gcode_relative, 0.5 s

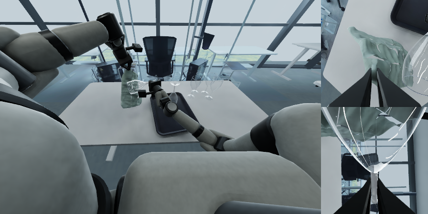R 585 121 239, 88 47 0, 0 0 100, 9. L 606 247 322, 42 -2 -91, -78 -52 -35, 8. Base. Camera 65 59 547, 69 -1 -72, -1 -100 0

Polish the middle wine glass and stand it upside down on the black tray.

T1 G91 G1 X0.0 Y0.0 Z0.0 A0.0 B0.0 C0.0 S0.0
T2 G91 G1 X0.0 Y0.0 Z0.0 A0.0 B0.0 C0.0 S0.0
